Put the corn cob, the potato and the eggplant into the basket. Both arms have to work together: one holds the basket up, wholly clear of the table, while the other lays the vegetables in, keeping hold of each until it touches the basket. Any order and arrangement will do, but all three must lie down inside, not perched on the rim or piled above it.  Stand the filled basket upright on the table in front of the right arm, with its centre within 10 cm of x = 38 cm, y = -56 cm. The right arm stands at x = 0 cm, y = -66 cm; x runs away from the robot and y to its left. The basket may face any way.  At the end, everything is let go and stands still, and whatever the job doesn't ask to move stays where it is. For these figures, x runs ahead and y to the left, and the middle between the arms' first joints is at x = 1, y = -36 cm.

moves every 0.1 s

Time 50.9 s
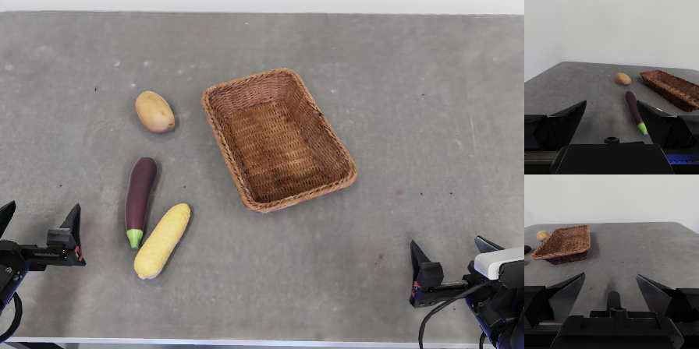C555 R563633314482536592598510515092 L425626324511524596599492491092

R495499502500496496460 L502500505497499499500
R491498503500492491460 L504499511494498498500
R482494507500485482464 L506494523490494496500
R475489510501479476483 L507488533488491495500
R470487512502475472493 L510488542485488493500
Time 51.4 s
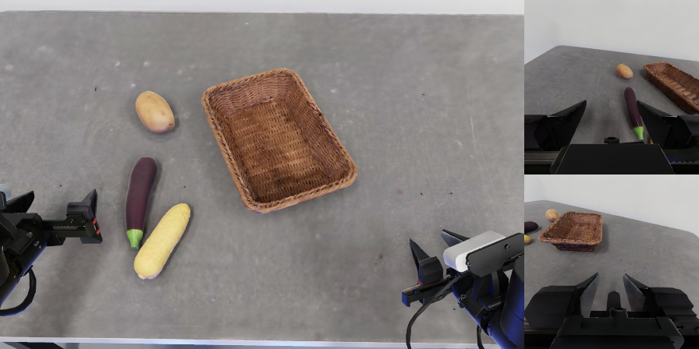C555 R557633316474544586595494531043 L429628330508541591599489496092

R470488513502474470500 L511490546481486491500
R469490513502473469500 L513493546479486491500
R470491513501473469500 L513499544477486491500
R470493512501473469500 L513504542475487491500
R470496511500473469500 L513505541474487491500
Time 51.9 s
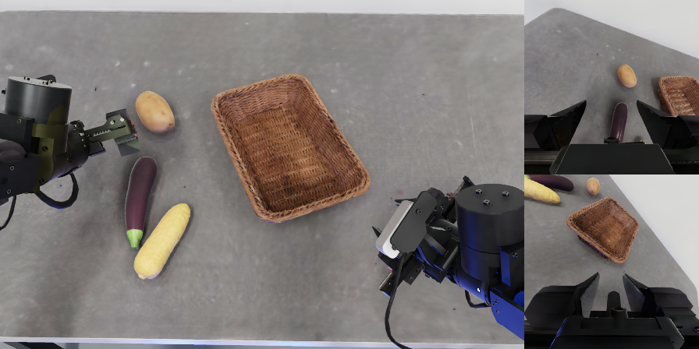C555 R542629322465563570556454569042 L437625355498572569595480523092

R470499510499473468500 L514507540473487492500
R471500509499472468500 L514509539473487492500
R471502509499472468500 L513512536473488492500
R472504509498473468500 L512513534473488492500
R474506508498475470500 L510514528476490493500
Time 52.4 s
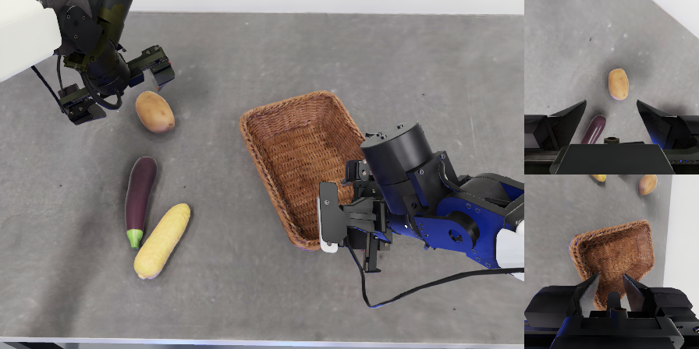C555 R530629328472579555502444583042 L445627374499592540588482545092

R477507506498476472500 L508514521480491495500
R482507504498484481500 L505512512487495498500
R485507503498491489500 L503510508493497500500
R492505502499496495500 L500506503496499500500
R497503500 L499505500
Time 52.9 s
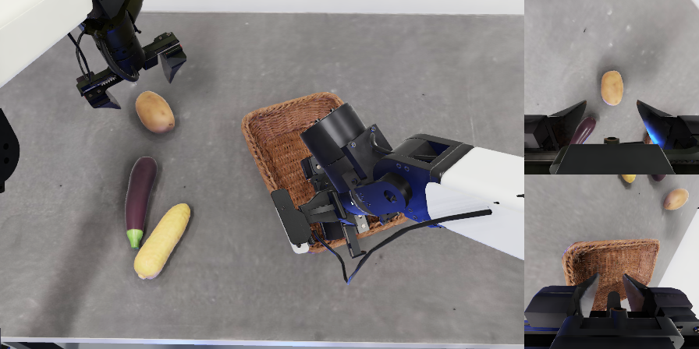C555 R522631331482586548469449580042 L449630382500597525583486554092

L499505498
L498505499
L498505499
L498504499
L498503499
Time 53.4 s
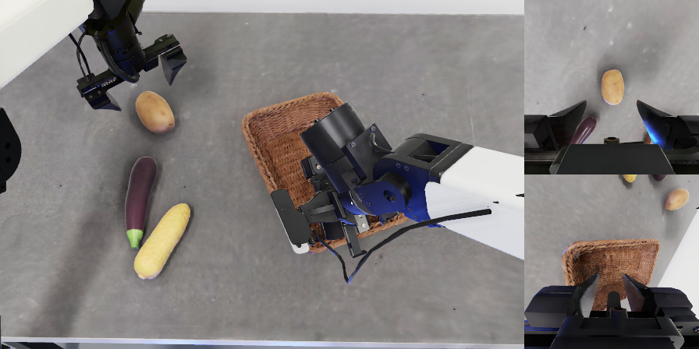C555 R522631331482586548468449580042 L449631382500597523583487554092

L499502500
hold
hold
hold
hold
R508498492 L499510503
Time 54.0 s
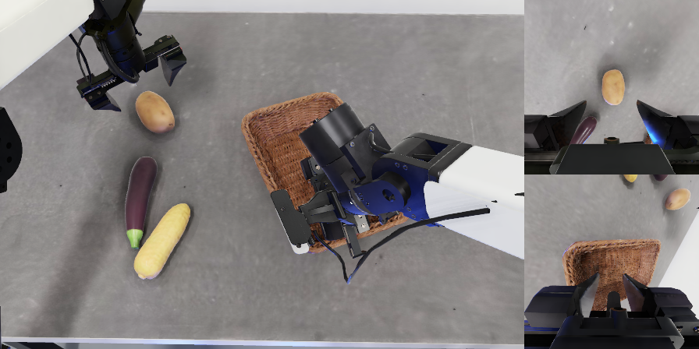C555 R522631331483586547468450580042 L448631382500597523583487554092

R516496485 L499520507
R533496472 L499533511500501500500
R545499464 L499540513
R541510471 L499534512
R529521481 L500527510
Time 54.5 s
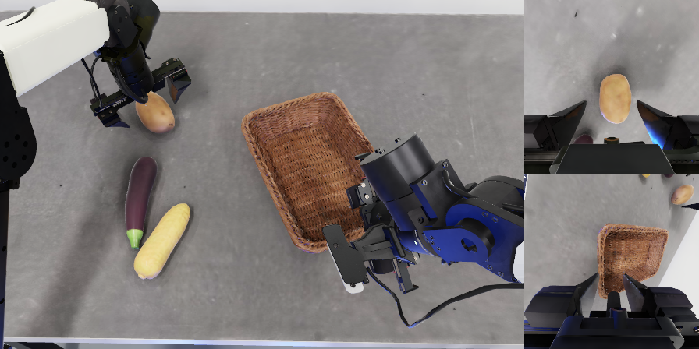C555 R536630319482586547468449580042 L448646385500598522583488554092

R512533499 L501517508
R499536513 L501514506
R493531518 L501508503
R493523516 L501504501
R495516512
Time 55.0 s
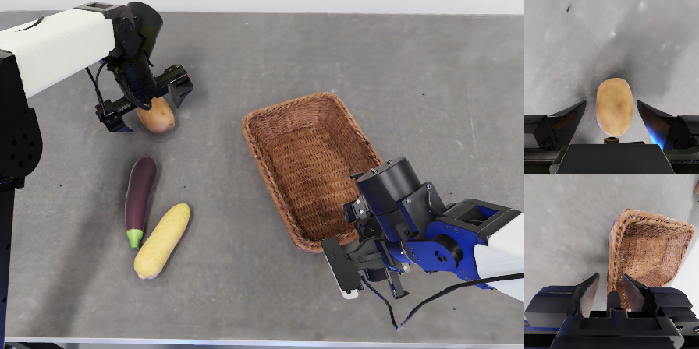C555 R537645323483587546468450581042 L448651387500597522583488554092

R497513508
R498507504
R500503501
hold
R501502499
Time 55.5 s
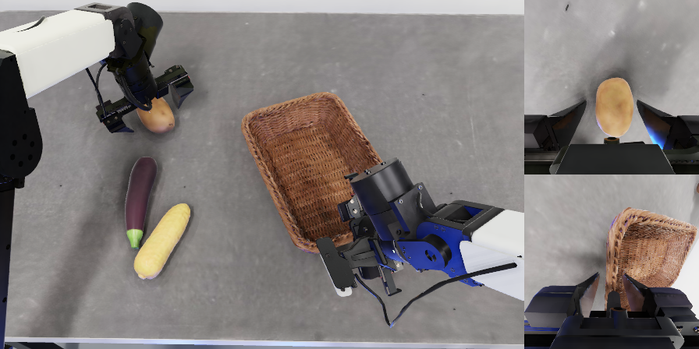C555 R535647324482586547467450580042 L448651387500597522583487554092

R501502499
R502502499
R501501499
hold
hold
hold
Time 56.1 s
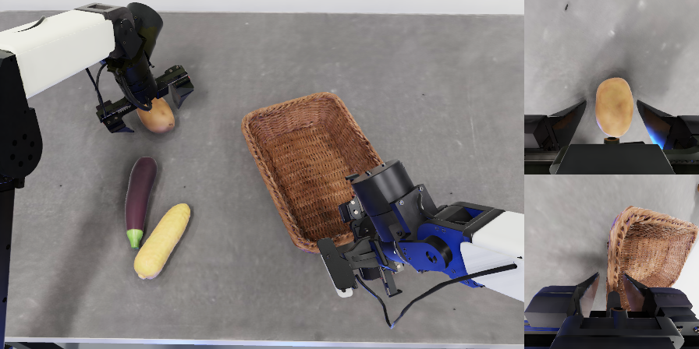C555 R536647324482586547468450580042 L448651387500597522583487554092

R501500500500500501460 L500500500500500500460
R500500500500500500460 L500500500501500500460
R500500500500500500472 L500499500501500500462
R500500500500500500492 L500498501500500500481
R501501499499500499492 L500498501500500500485
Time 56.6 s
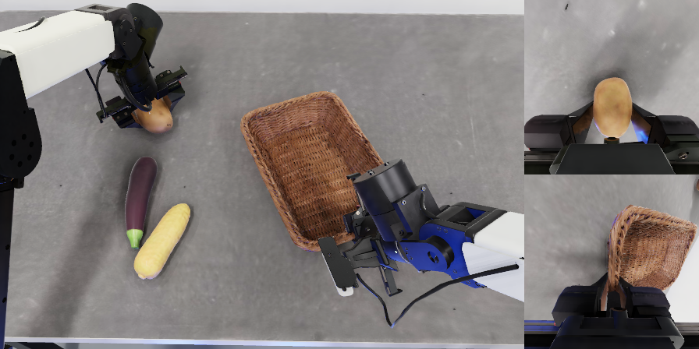C555 R536647325481586547469449580010 L448651387500597523583487554055

R501501499499500499492 L500499500500500500486
L500502499500500501486
R501494497 L501490498
R500486495 L503477498
R499475486500497500492 L512457487500506501490
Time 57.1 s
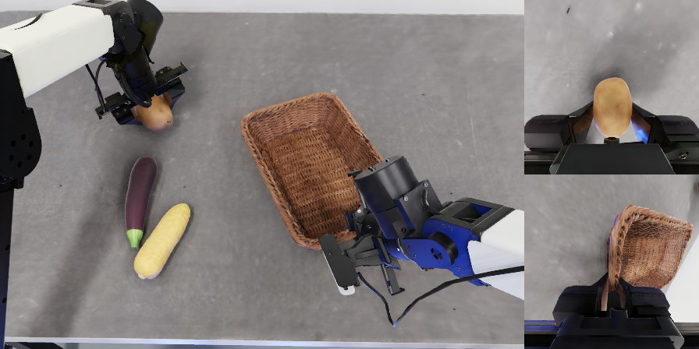C555 R536644323482587546468450580009 L449647386500597522584488553055

R500468479500493500492 L520443477501512502490
R497470471501490501492 L530441466500526503490
R491473469503489502492 L535445461500537505490
R490485464503488503492 L539458454499543505490
R492494461502490502492 L543466450500544505490
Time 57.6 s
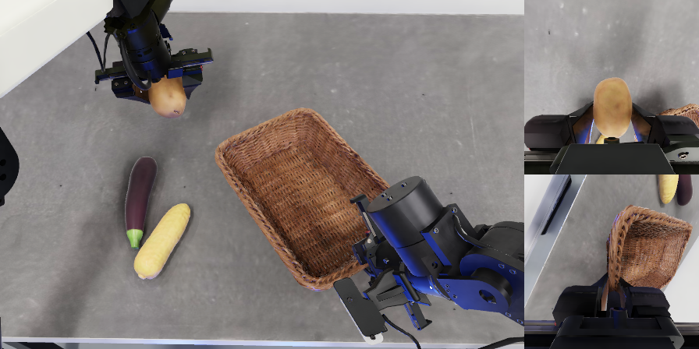C555 R534635306475588541454452574009 L464622370507597522599491508055

R493498464502491502492 L546480447500544505490
R492497469503493503492 L548490446500544505490
R494496481504496503492 L550496445500544505490
R494496488503498503492 L550497445501544504490
R495495498503500503492 L547498448501542504490
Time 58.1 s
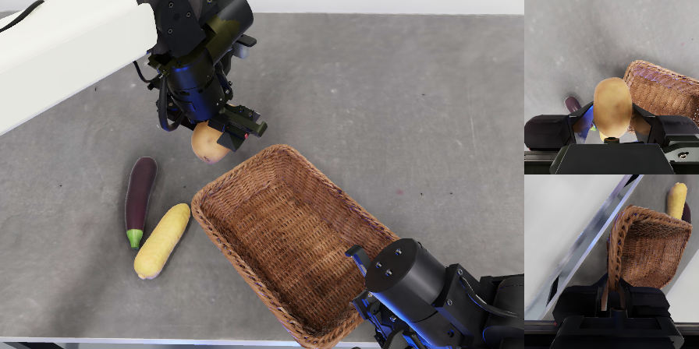C555 R533636293470588537445452568009 L487618344513598515581499442055

R495494503503501503492 L544498451501539503490
R496493505503502503492 L532498463500524502490
R496493505503501503492 L522498473500511500490
R495493506504501504492 L509497488
R494493506504501504492 L503497496
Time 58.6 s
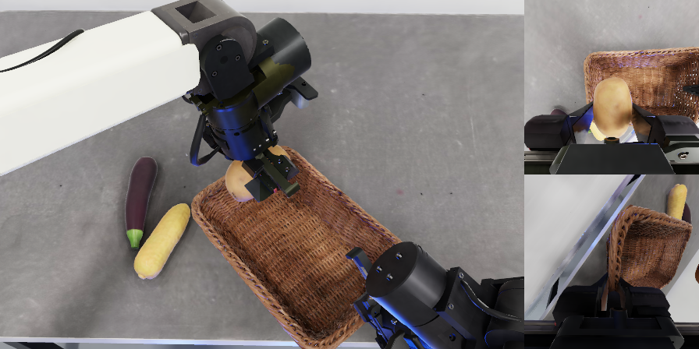C555 R533636293470587538445452568009 L499618330514598511561500420055

R495494506503501503492 L500497501
R497497503 L500498501
R498498501 L500498501
R499498501 L500498501
R499498501
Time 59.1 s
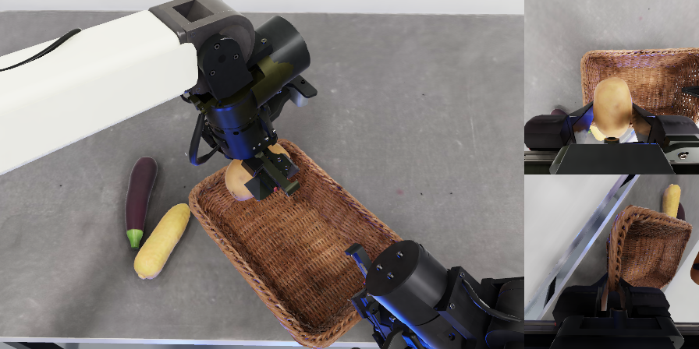C555 R532635294469586540446450568009 L499618330515598512561500421055

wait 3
L500511500499499499490
L500522501498499498490
L501536502497499497490
L502543502496499496490
L503538501498500497490
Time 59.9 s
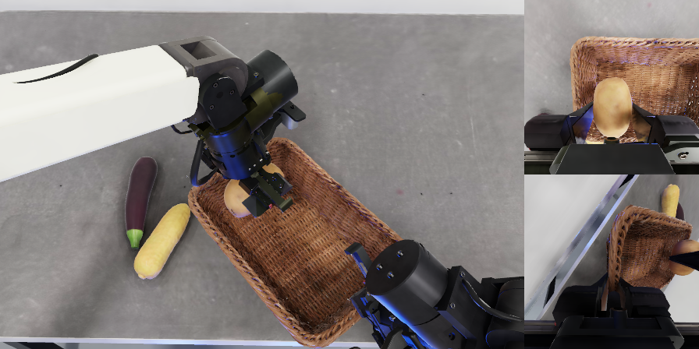C555 R532635294469586540447449568009 L497631330517598509563496423055

L504530501
L504522501
L503518500
L502511499
L502507499
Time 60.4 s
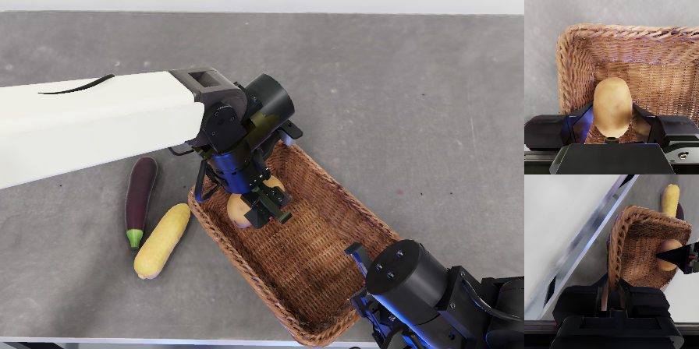C555 R532635294469586540447449568009 L498638330518598509564496423055

L501504499
L501504498
L501504498
L501504498
L501503498
L500502499
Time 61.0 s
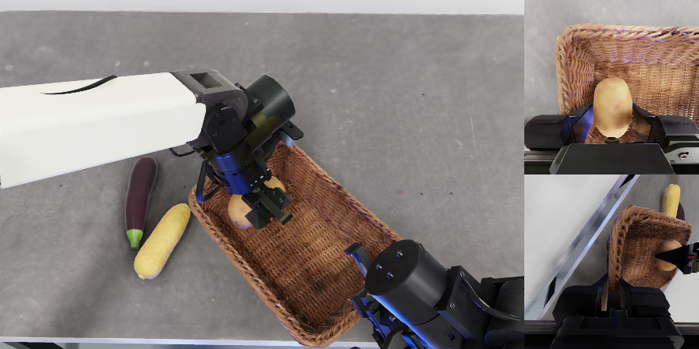C555 R532635294469587540446450568009 L498639330518598509563495423055

L500502499
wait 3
L499502500
L499504499
L500503500
L499503500
R499499501 L499502500
R499499501
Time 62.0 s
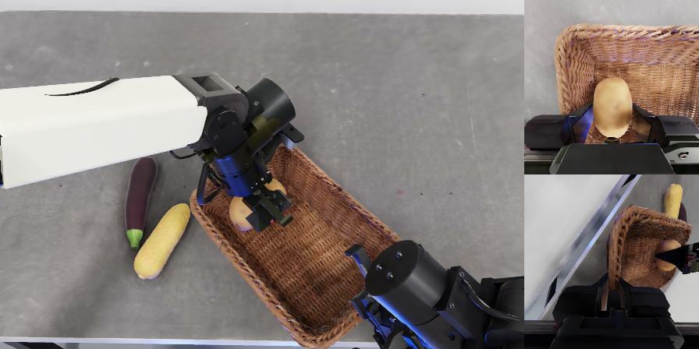C555 R532635294470587539446451568009 L499640330519598508563494422055

R499499502
R499499502
R499499501
R498499501
R499499501
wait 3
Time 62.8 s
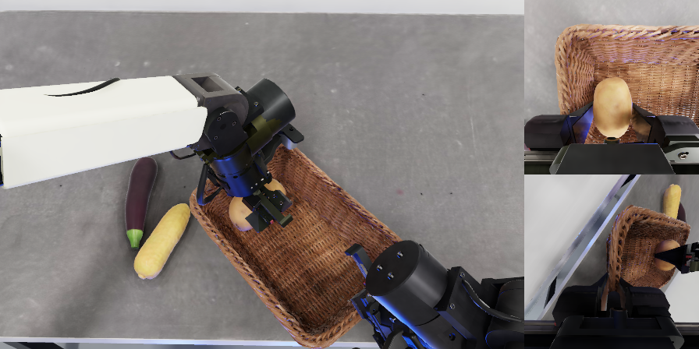C555 R532635294469587539446450568009 L498640330518598508563495422055

L500500500500500500515
L500500500500500500515
L500500500499500500511
R502502499
R502502499
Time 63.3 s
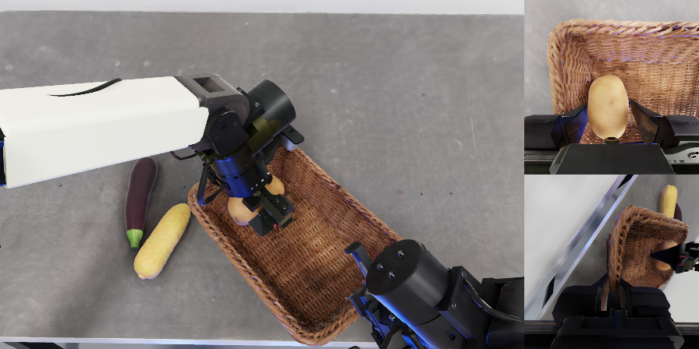C555 R531635294468586540447448567009 L498641330518598508563495422068

R502502499
R502502499
R502502498 L498490500
R502501498 L496481499
R502502498 L489462500499495500500
R501502497 L483447502499489501500
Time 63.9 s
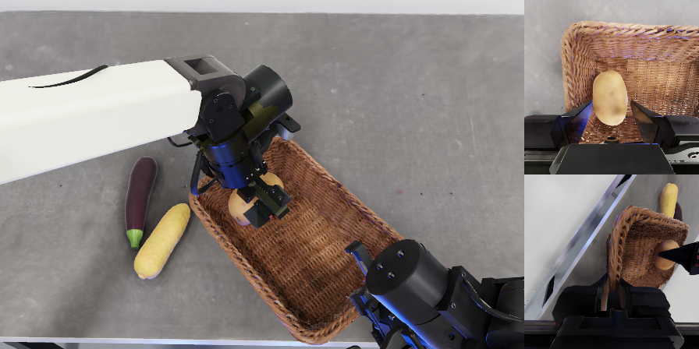C555 R531635295469586541447448567009 L496635330516598506564494423068

R501502497 L467452507496480503500
R500501498 L454465510493475505500
R500500498 L442486514491471506500
R499499499 L439497516492469506500
R500497500501500501492 L439508515492469506500
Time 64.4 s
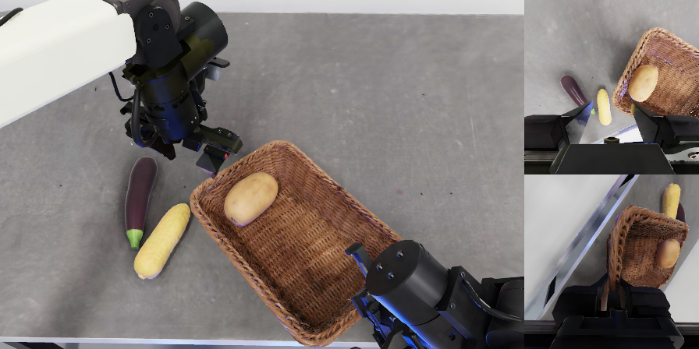C555 R532635294469586540447449568009 L473623338506600501591494458068

R499495500 L440514515492469505500
R500495500502500501492 L446518513493471505500
R500496500 L452520512493474505500
R501496501502501501492 L467516508496483503500
R501497501 L477511506498490502500
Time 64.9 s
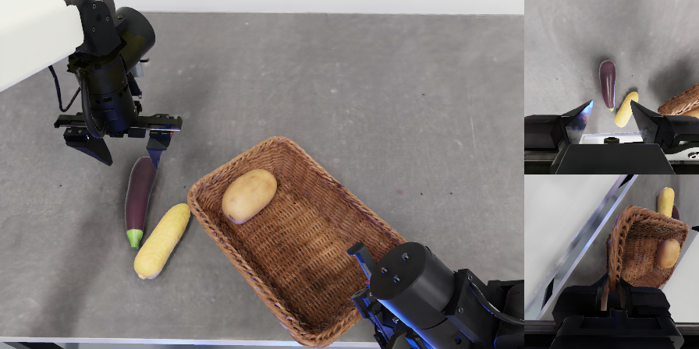C555 R532633294467585541447447567009 L450631344500600491600499497068

R501498502 L490504504500496501500
L498501502
hold
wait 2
L500510501
L500521500
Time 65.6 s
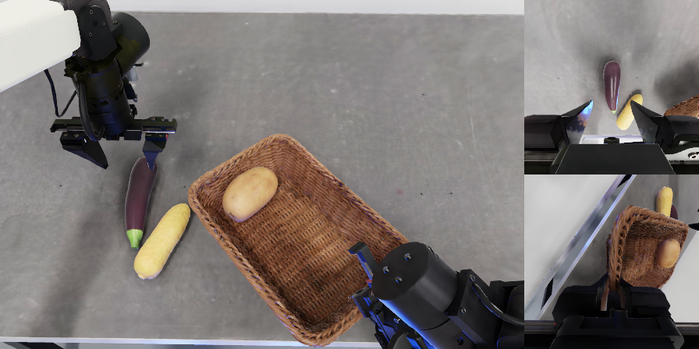C555 R532633294467585542448447567009 L448634344500600490600500499068

L500534499
L501541500
L501537501
L501528503
L501518503
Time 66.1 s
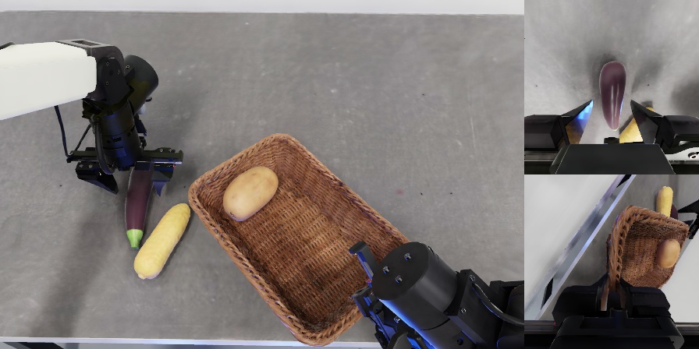C555 R532633294467585542448447567009 L448650343500600491600500499068

L501514502
L501508501
L501503501
hold
hold
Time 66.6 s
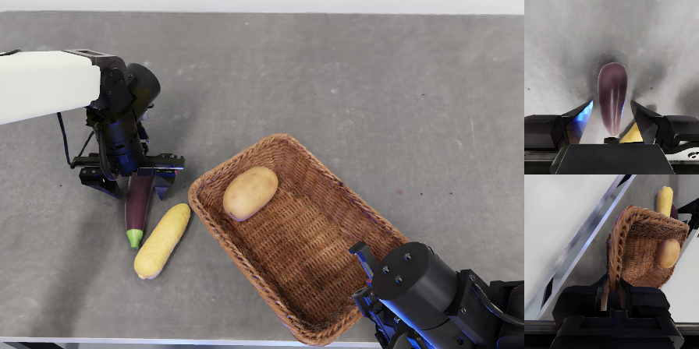C555 R532633294467585542448447566009 L448652343500600491600500499068

hold
L500500501501500500460
L500500501501500500460
L500500500500500500465
L500500500500500500483
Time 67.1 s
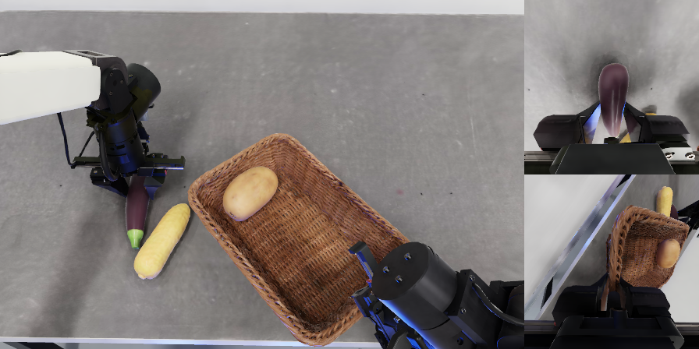C555 R532633294467585542448447566009 L448653343500600491600500499036

L500500500500500500484
L500500500500500500485
L500500500500500500485
L501489499
L503477499
L512456496500496499490
L520442493500493499490
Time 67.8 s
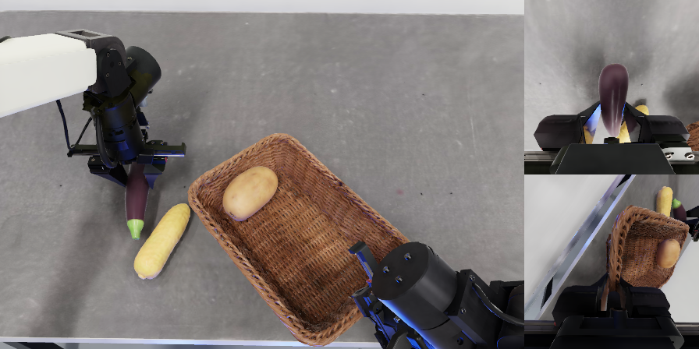C555 R532633294467585542448447566009 L450645344500600492600500500036

L530437487499487498490
L536440482498483497490
L546452478497480496490
L554463476497479496490
L562479475498479497490
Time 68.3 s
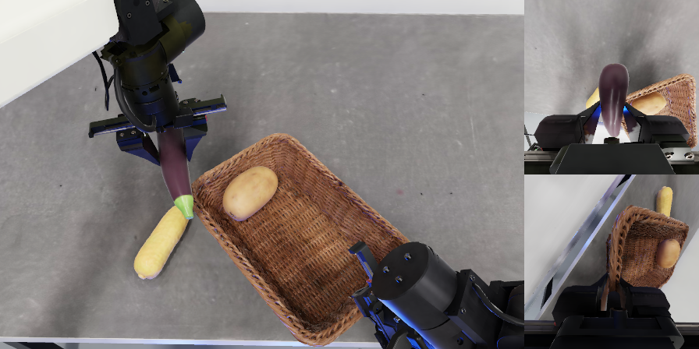C555 R532633294467585542448447566009 L473618336507600495597494525036

L566492475497479497490
L567499477498478498490
L567500478498478497490
L566501479499478497490
L566503479499478497490
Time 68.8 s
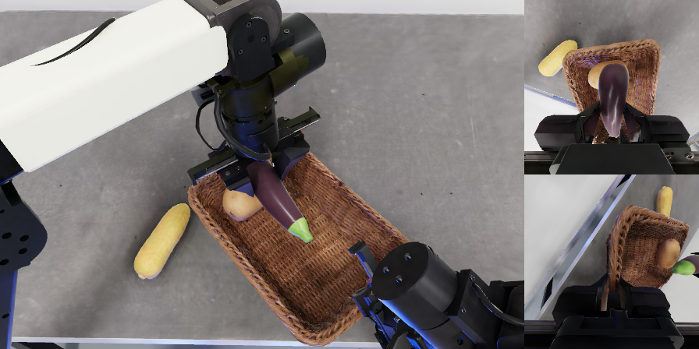C555 R532633294467585542448447566009 L505617324513599496585491552036

L559511482499484499490
L551519484499490500490
L527532492500495501490
L508541499500497501490
L500536505
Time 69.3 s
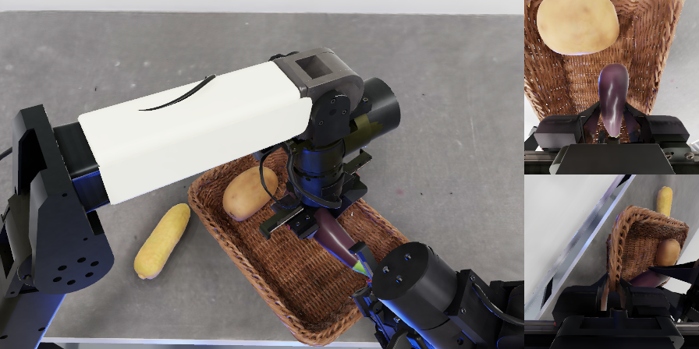C555 R532633294467585542448447566009 L521629317512599495579493561036

L501525506
L502514505
L501511503
L500507502
R498498501 L499504502
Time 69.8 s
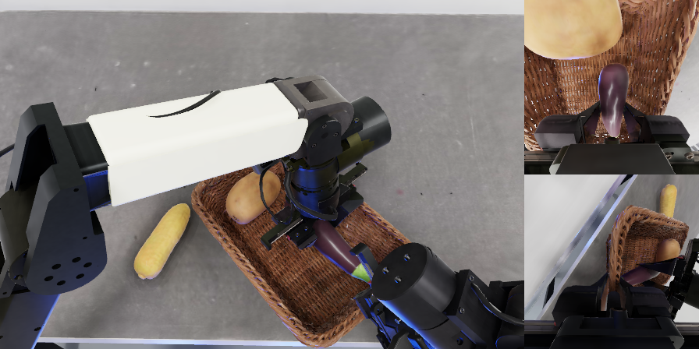C555 R533634294469585541447448567009 L521637317515599496578491562036

R497497501 L498503503
R497497501 L497503503
R497497501 L497503503
R497498501 L497503503
R497498501 L498502503
R498498502 L498502503
R498498502 L498502503
R498498501 L498502503
R498498501 L498502503
R498498501 L498502502
R498498501 L498501502
R499498501 L499501502
R499498501 L499501502
R499498501 L499501502
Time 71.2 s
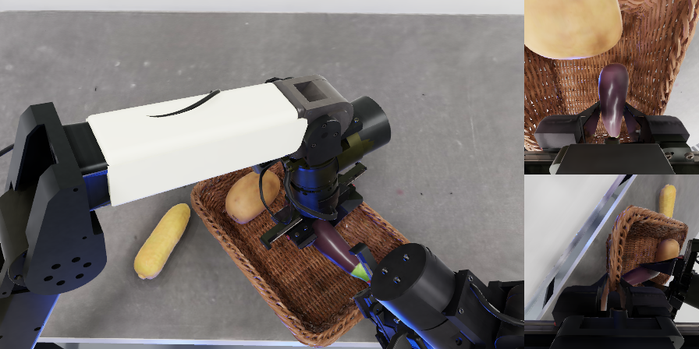C555 R532634294468585542447448567009 L521637318515599496578491562036

hold
hold
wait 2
L499501501501500501516
L499501501501500501516
L500501499500500500512
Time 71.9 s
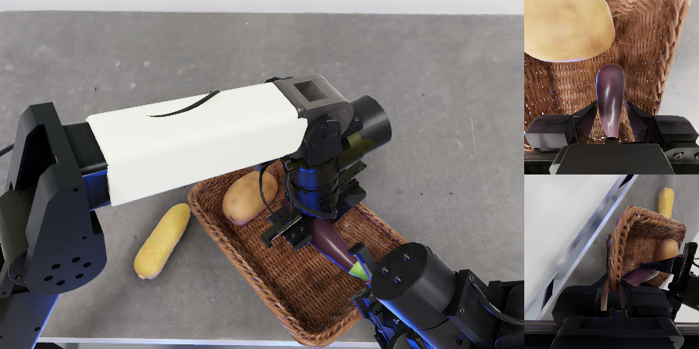C555 R532633293467585541447447567010 L521637319514599500578489562049

L500501496
R502500501 L500501496
R502500501 L500500496
R502500502 L500500496
R501500502 L498488496
R501500502 L495477496
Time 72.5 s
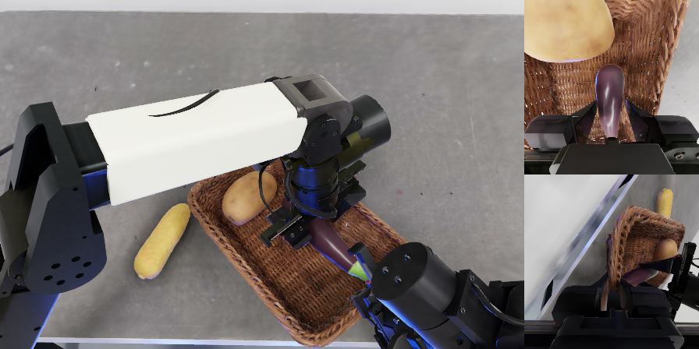C555 R531633294466584542448446566010 L520636320513599500578490562050

R502501501 L480463494501506501500
R505505498 L469453489505513502500
R505508494496499497492 L451459487512523503500
R504510491494498497492 L440472487517531503500
R503509492495498497492 L435486488519536504500
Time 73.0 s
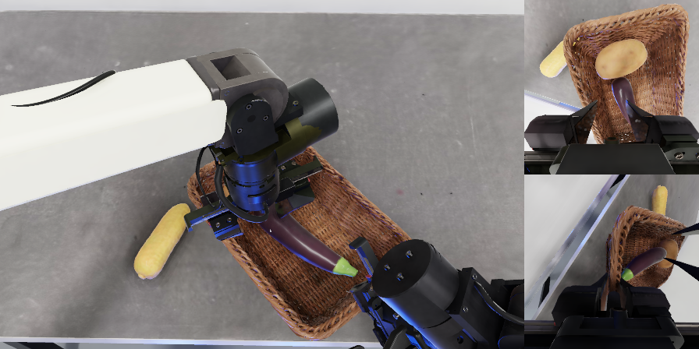C555 R531632295467584544449445566010 L497624315505599510593491536050

R502506495497498498492 L438489492521537502500
R502503498 L439497491521538503500
R501502499 L440503492522538503500
R501502499 L449511494521537502500
R501502499 L455516496520535501500
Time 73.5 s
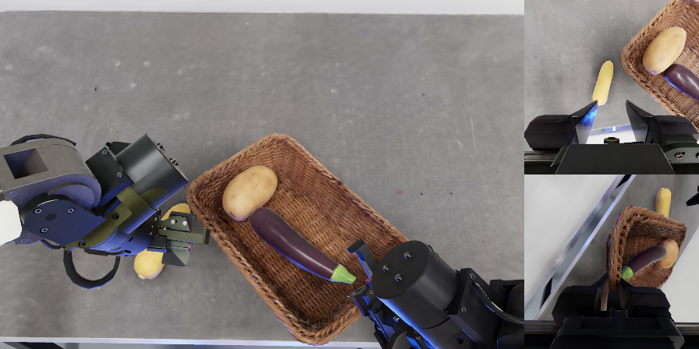C555 R531632294467584542447446566009 L463630311508594535598499481050

L472513498515526499500
L487506500511517497500
L502498503506510495500
L508493503503505494500
L512491502502503494500
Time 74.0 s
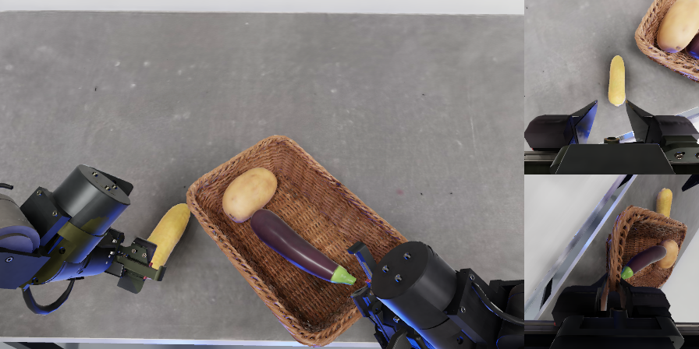C555 R531633294467585542447447566009 L454635310512590541593504464050

L511491501502503494500
L511491501502503494500
L511491501502502494500
L509493501502502495500
L505495501501501497500
